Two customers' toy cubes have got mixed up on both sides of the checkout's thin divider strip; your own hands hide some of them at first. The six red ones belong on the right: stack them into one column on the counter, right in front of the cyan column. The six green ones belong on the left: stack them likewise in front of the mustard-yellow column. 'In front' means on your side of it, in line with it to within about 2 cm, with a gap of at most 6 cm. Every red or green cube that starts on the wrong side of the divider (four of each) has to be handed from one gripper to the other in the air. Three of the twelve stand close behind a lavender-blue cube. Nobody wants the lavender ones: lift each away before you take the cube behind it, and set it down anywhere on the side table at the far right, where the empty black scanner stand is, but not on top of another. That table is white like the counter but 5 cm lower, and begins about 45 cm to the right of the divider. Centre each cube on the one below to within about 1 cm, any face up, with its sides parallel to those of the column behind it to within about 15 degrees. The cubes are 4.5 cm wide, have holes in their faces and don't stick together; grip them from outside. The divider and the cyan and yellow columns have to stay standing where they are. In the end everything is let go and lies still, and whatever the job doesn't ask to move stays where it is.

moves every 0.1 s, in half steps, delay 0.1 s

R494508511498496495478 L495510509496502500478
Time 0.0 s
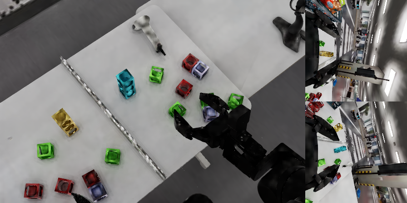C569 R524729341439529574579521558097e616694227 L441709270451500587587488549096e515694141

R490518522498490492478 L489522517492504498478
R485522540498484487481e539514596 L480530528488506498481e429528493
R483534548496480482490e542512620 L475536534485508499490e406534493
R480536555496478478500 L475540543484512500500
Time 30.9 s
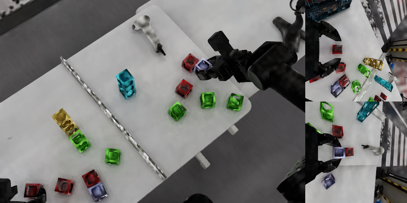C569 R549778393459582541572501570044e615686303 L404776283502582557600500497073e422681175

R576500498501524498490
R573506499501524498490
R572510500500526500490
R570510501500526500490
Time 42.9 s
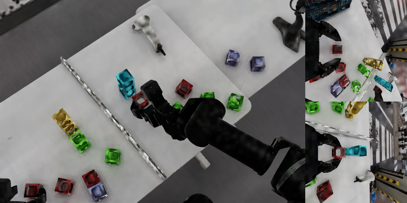C569 R491779359457571556580501560044e588711282 L404776283502582557600500497073e422681175

R492510494
R497506496
hold
hold
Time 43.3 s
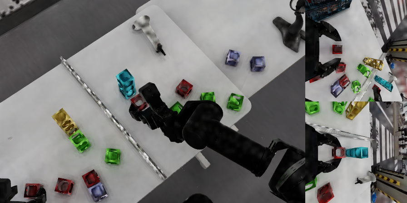C569 R489781358457571556580501560044e587712281 L404776283502582557600500497073e422681175

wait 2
R500516504499502497490 L499514497
R498532508 L499528497
R496532503 L501550494
R498526499498500499490 L504562493
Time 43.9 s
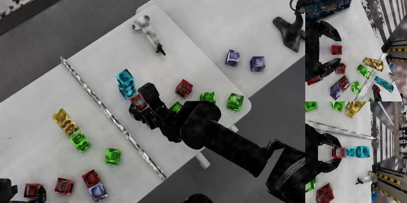C569 R490784359459571557581500559044e585712281 L404779284501581558600501497073e423682176

R496516498 L502554492496500498484
R498510499 L502542492496500498484
R498506499498500499525 L498522495500500500460
R498504499498500499525e502496513 L501514494500500500460
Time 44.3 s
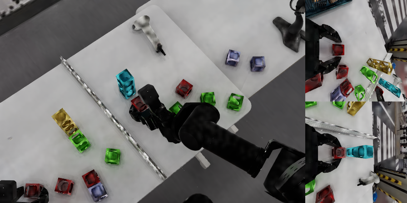C569 R490787359459572556581500559045e584712282 L404788283502582558600500497053e425686179

R496500498500500500522e503496511 L501510494498500499460
R502500501501500498511 L503508495498500499460
R506490492 L502494492497500501460
R511478488 L502480492497500501460
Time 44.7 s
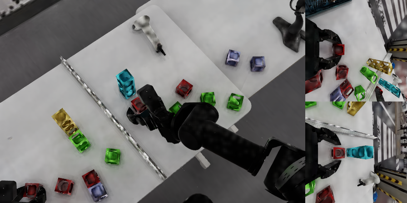C569 R489787359460572556581500559067e585711282 L404788283502582558600500497044e425686179

R516460479503496504500 L503458495500500496490
R520452472504494505500 L503438504503500490490
R516456461509484509500 L518438509505500482490
R505460453514474516500 L537444515507500479490
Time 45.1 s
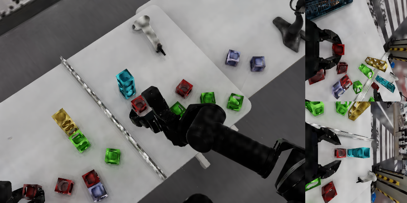C569 R492779355455570556579501562068e593710281 L406780282507582557600494497044e423683176

R504470446516468517507 L551454516507502479490
R501474439516468517507 L552458517506502476490
R502474442517468516506 L555464516504502475490
R502476437514468516500 L553466515505502478490e506510497
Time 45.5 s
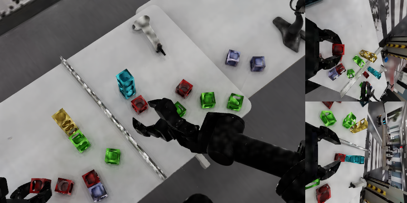C569 R492771346435556552564501577073e607705279 L416771286521577561597477496044e422681174

R503476440514468516500 L556464519507502479490e508512498
R502478442516470517500 L563468518506500476490
R503482443516470517500 L561472517504500475490
R504484441514470516500 L563474518504502475490
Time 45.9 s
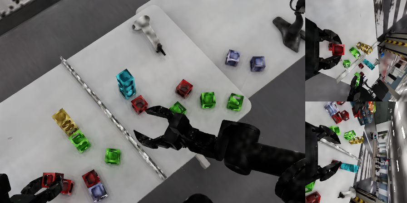C569 R490764334418540541544498590074e615700278 L428764289533570563592462494044e423682174

R504482446515470515500 L563478518506502476490
R504482446515470515500 L563480518506502476490
R503482447517470516500 L564482516504500475490
R503482447516470517500 L563482518504500475490
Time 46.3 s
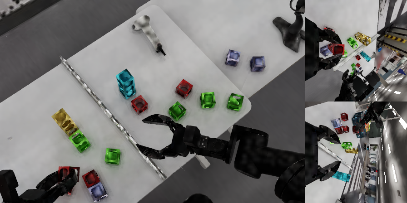C569 R490759323406524525524491597074e617699278 L441759293546560566584446491044e425685176

R501482455512474516500 L564488516506502476490
R499482459513476514500 L564488516506502476490
R499482463511478513500 L564490516504500475490
R499486468510480512500 L563490518504500475490
